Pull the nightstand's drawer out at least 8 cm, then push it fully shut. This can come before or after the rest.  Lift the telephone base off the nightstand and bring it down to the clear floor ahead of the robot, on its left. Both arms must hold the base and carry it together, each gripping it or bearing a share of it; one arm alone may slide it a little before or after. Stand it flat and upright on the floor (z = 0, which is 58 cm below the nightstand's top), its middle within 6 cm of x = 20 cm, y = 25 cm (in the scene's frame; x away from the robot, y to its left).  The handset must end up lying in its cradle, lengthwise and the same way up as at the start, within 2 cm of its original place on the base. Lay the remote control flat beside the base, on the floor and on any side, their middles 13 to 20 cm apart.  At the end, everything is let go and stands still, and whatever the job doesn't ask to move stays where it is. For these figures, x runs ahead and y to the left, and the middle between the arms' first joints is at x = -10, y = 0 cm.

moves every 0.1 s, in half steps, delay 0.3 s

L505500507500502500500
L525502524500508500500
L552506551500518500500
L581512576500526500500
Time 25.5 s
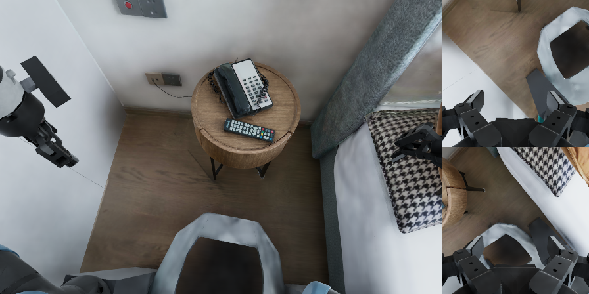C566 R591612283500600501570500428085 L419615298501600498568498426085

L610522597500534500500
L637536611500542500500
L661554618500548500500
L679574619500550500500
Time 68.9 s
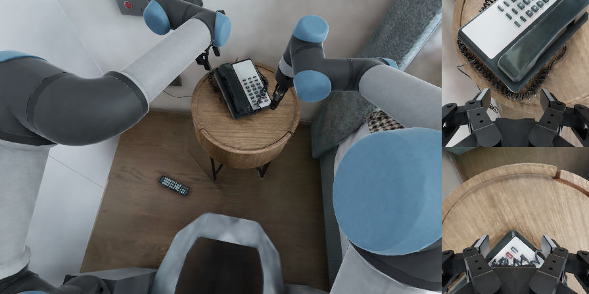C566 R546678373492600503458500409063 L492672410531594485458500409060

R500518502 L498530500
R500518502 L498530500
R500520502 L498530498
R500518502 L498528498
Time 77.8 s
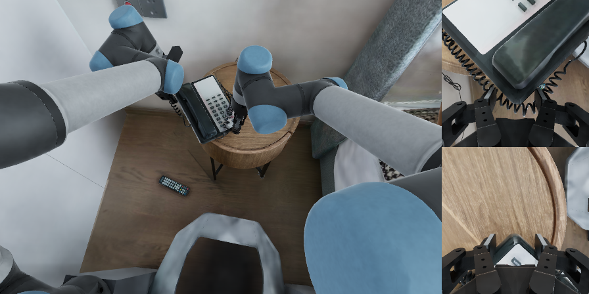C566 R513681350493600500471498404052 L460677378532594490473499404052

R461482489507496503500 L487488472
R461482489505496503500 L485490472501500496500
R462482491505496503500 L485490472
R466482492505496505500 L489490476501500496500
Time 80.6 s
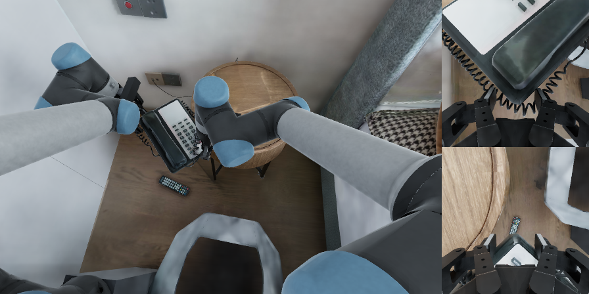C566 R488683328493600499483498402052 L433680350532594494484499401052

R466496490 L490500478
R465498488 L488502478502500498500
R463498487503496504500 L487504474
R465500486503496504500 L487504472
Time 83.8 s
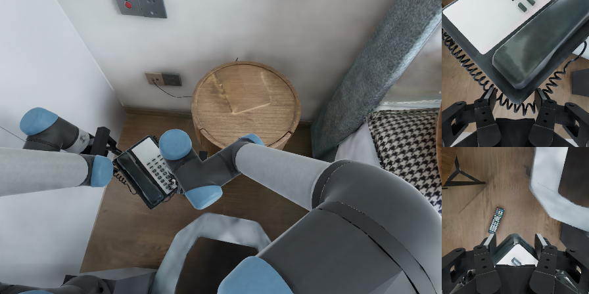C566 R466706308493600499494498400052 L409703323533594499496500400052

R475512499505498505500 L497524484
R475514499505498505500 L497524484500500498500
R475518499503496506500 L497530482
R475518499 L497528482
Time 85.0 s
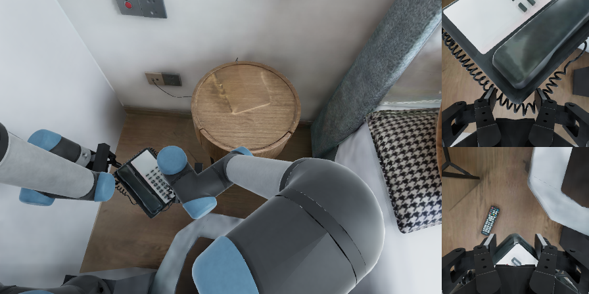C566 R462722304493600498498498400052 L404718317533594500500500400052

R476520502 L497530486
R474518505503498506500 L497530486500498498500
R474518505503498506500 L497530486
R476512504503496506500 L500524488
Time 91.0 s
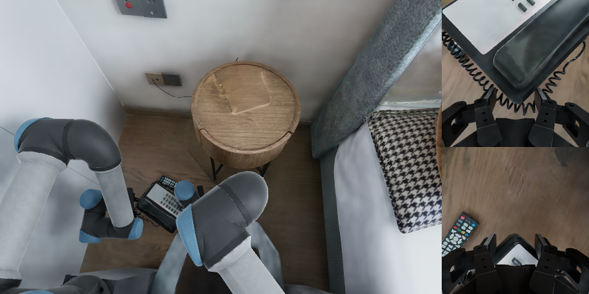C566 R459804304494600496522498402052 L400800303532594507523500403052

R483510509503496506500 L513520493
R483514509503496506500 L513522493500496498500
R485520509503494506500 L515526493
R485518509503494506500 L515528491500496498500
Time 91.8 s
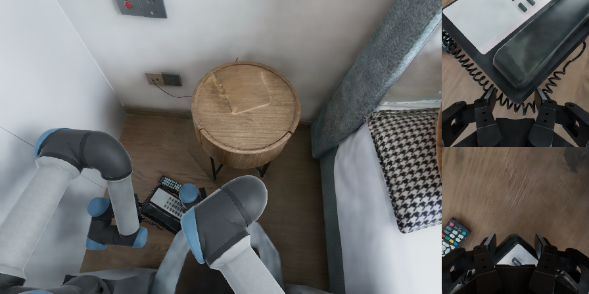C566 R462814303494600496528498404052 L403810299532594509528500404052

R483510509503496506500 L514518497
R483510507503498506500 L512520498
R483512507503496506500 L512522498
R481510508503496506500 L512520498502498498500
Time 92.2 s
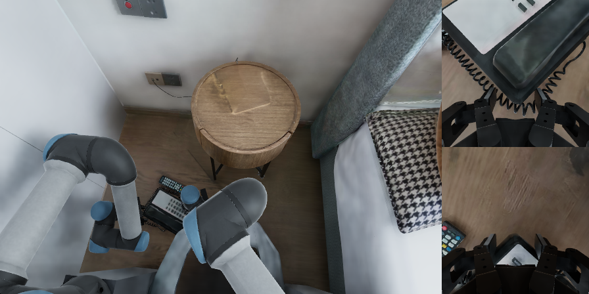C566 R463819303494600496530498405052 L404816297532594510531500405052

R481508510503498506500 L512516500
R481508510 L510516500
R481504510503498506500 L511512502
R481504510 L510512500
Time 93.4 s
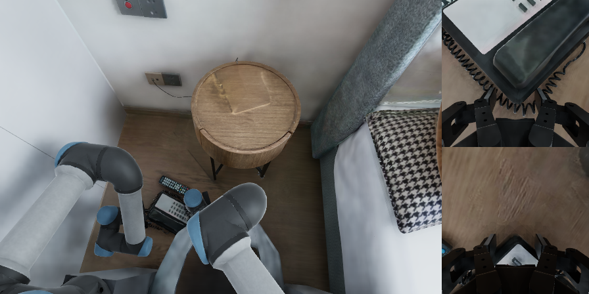C566 R465828302494600496532498405052 L406824295532594511533500406052

R478492510503498506500 L507502503
R478492510503498506500 L507500503
R478492510 L507500503
R478492510 L507502503
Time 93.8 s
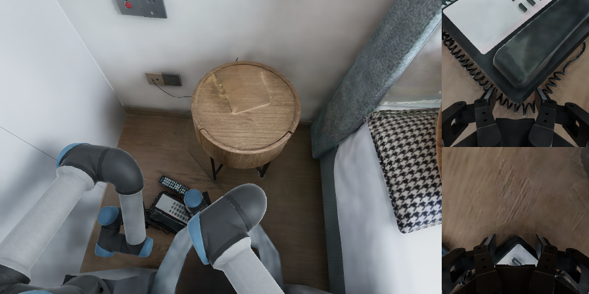C566 R465830302494600496533498405052 L406826295532594511533500406052

R478492510 L507504505
R478494510 L507504505
R478492510 L507502503
R478492510 L507500503
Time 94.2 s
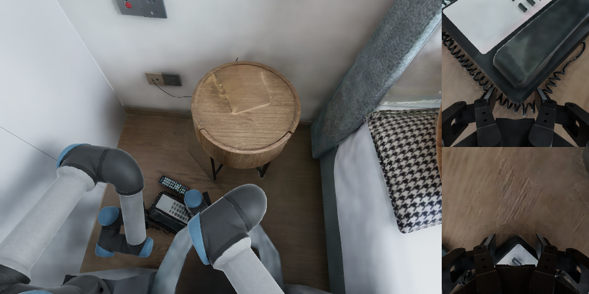C566 R465830302494600496533498406052 L406826295532594511533500406052

R478492510 L507500503
R478494510 L507502505
R478492510 L507502505
R478492510 L507502505
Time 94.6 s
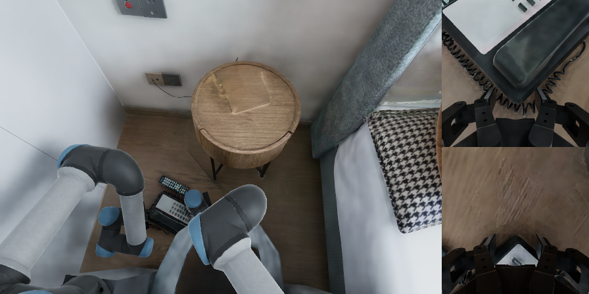C566 R465831302494600496533498406052 L406827295531594511533500406052

R478492510 L507500503
R478490510 L507500503
R478488510 L507498505
R478488510 L507498505
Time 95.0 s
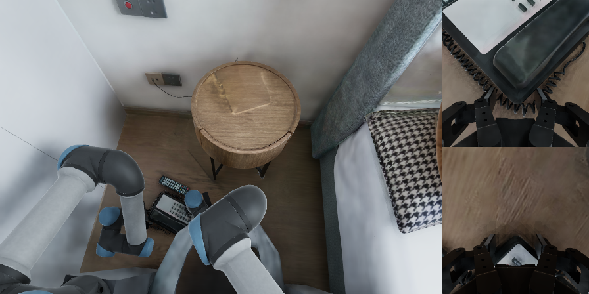C566 R465832302494600496533498406052 L406828295531594511533500406052

R478488510 L507498505
R478488510 L507496505
R478486510 L507496505
R478486510 L507496505
R478486510 L507496505
R482490512501500506533 L501500504502500498533
R488496512501500506533 L496506503502500498533
R492496512503498504533 L493506503502500498531
R498498509502498502521 L492504501500502500519
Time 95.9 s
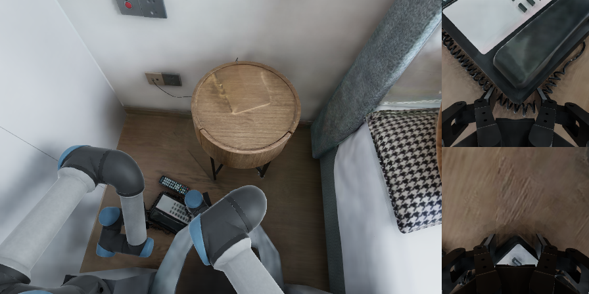C566 R465832302494600496533498406052 L406828295531594511533500406053

R498492509502500502509 L492494501500502500507
R498488509 L492488501
R498472511 L493464503
R499460514 L493444505
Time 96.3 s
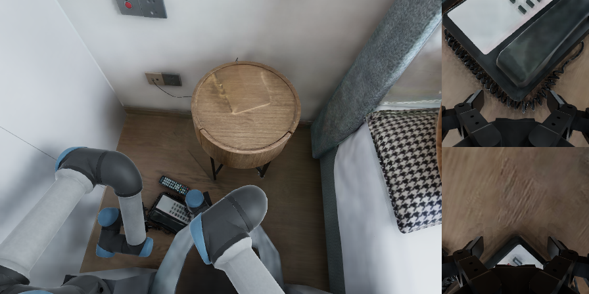C566 R465833303493600496533499406085 L405829294532594511534499406085

R497440519 L493414507
R498430521 L493398507
R496426521 L495396507
R496432521 L498406509
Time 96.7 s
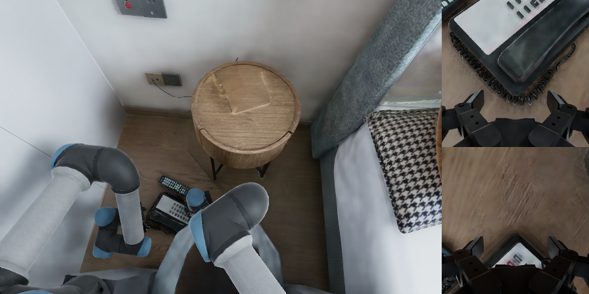C566 R467829303493600497533499406085 L404823294532594511534499406085

R495458515 L500444508
R494478511 L499472506
R491492508 L499494506
R493494507 L499496504
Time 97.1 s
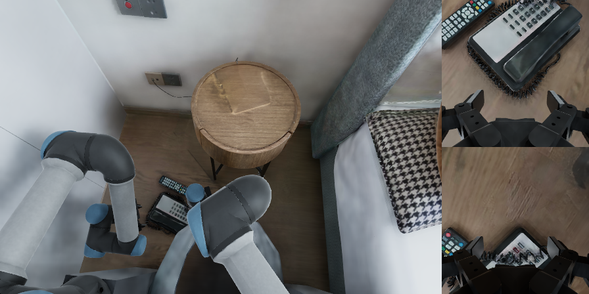C566 R467818305493600497533499406085 L404806294532594511534499406085

R495496505 L499496506
R496496503 L499496506
R496498503 L499496504
hold
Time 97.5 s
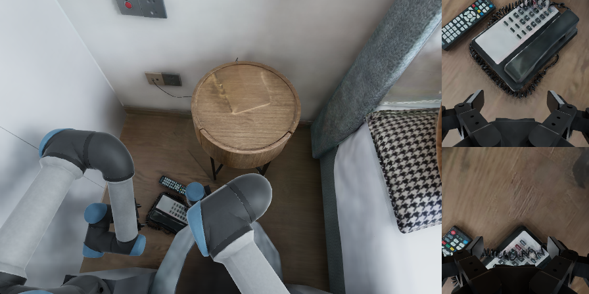C566 R467816306492600497533500406085 L404805294532594511534499406085

hold
hold
hold
hold
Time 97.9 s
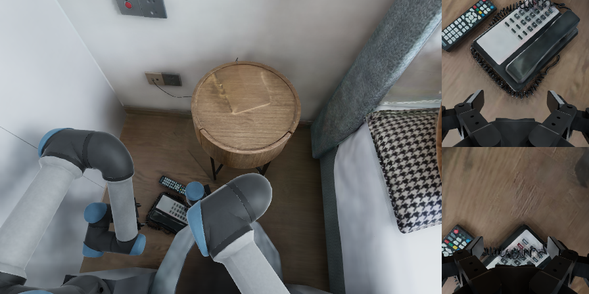C566 R466816307492600497533500406085 L404804295532594511533500406085

hold
hold
hold
hold
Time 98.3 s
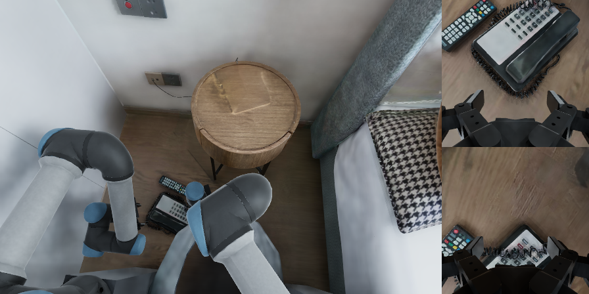C566 R466816307492600497533500406085 L404804295532594511533500406085

hold
hold
hold
hold
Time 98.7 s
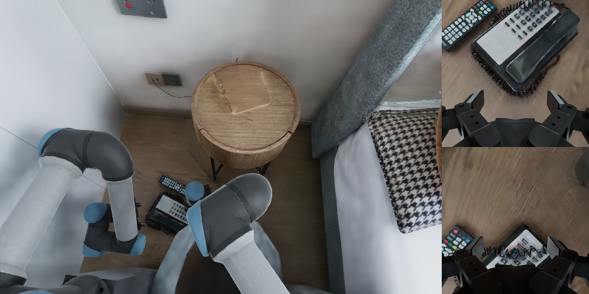C566 R466816307492600497533500406085 L404804295532594511533500406085

hold
hold
hold
hold
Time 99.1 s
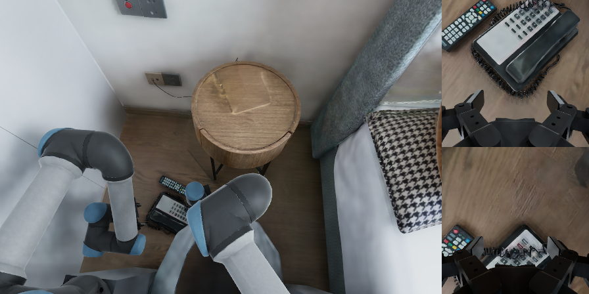C566 R466816307492600497533500406085 L404804295532594511533500406085

done
